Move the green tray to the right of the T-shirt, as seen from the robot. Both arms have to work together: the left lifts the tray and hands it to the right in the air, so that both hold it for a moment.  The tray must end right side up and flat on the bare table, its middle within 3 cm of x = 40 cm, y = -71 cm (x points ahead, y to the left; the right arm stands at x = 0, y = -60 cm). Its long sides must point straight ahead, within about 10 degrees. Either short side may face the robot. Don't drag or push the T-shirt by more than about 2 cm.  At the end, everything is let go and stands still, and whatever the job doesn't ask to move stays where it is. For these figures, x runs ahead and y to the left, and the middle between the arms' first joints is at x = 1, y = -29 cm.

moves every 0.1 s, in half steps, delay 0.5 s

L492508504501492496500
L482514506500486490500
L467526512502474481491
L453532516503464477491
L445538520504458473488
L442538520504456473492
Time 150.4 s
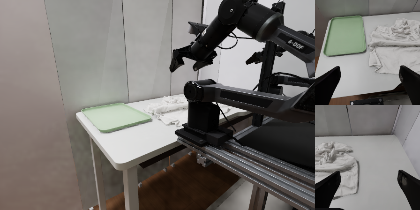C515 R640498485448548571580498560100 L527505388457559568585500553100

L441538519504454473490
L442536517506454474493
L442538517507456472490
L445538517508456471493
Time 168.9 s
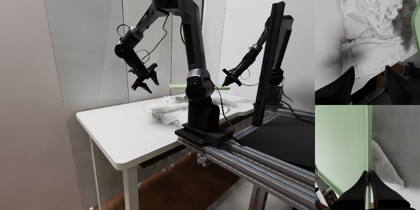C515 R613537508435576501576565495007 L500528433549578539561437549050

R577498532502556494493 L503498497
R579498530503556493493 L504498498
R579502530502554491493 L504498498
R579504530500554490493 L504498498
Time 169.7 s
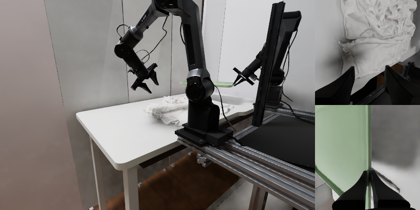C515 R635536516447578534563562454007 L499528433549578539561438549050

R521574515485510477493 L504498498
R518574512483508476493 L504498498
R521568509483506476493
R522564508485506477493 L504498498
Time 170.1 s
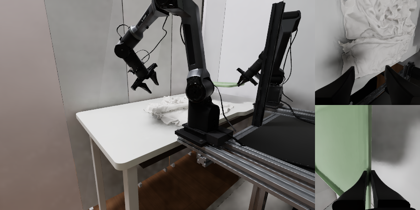C515 R643537519459580543552559439007 L499528433549578539561438549050

R524544509491506482493 L504498498
R523544503491506482493
R523542503491506482493
R523544503491506482493
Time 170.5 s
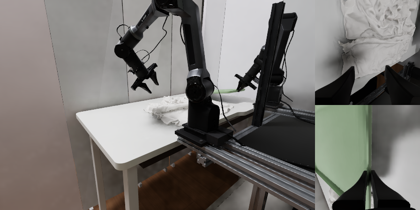C515 R644548520467587535554548431007 L499528433549578539561438549050

R523536503493506484493
R523532503494506485493
R523530503494506485493
R524532502494506485493
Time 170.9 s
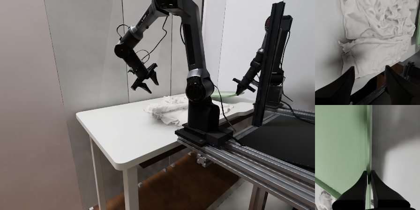C515 R644554520471591529558541429007 L499528433549578539561438549050

R524532502494506485493
R524530502494506485493
R524524502496506486493
R524518502499506489493
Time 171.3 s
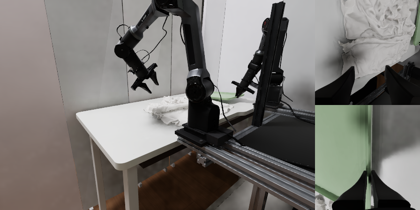C515 R644559520474593525559536428007 L499528433549578539561438549050

R524516502500506490493
R524514502500504490493
R524514502500504490493
R524512502500504490493
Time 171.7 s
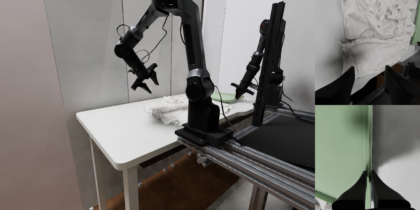C515 R644562520477595522560532426008 L499528433549578539561438549050

R522510502500504490493
R519508502501504493493
R514506501501504493492
R510504500
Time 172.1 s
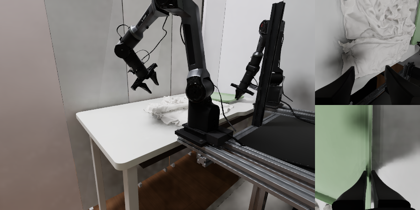C515 R644562520477595522560532426008 L499529433549578539561438549050

R506502499
hold
hold
hold
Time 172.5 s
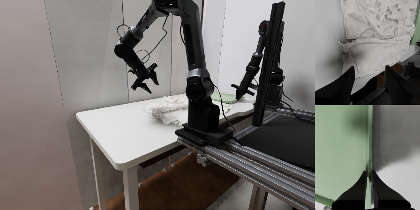C515 R646563520480595522559530425008 L499529433549578539561438549050

hold
hold
hold
R497498500499498502514
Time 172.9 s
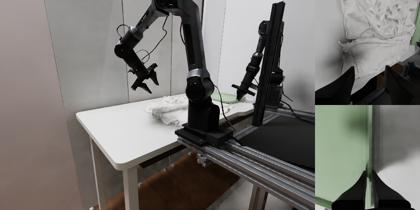C515 R647564520482596523559529424008 L499529433549578539561438549050

R498496499499498502514
R500484497499498502516
R499472494500498503506
R502446488500498503512
R504426483499496504510
R506414474496496505515
R509410474497496503511
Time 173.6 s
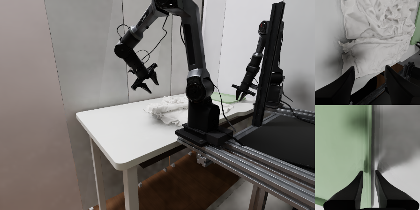C515 R648564520483596522559528424021 L499529433549578539561438549050

R508424478496496502510
R506440479496496502505
R501462486
R499478489
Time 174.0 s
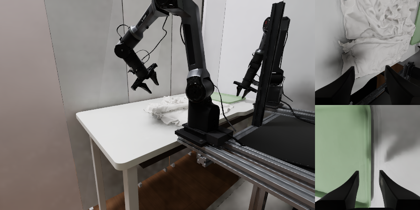C515 R649556519484596524558529424037 L499529433549578539561438549050

R497486495
R495488496
R497488497
R497488497
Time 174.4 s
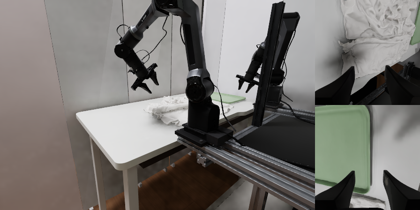C515 R651546516483596523558529424048 L499529433549578539561438549050

R497492497
R497496497
hold
hold
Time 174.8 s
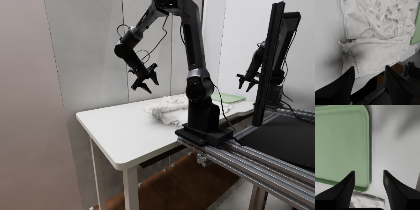C515 R651545516483596523558529424048 L499529433549578539561438549050

hold
hold
hold
hold
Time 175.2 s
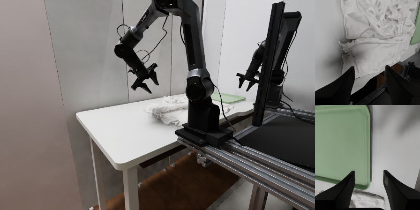C515 R651543515482596522559529424048 L499529433549578539561438549050

hold
hold
hold
hold
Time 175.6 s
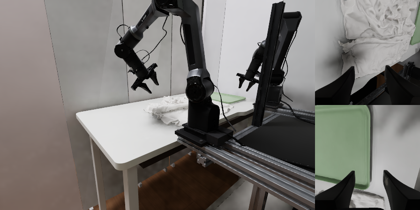C515 R651543515482596522559529425048 L499529433549578539561438549050

hold
hold
hold
hold
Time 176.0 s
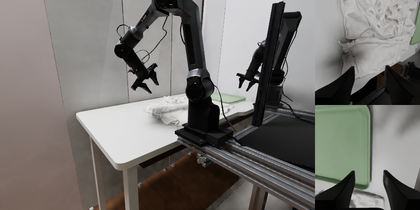C515 R651543515482596522559529425048 L499529433549578539561438549050

done
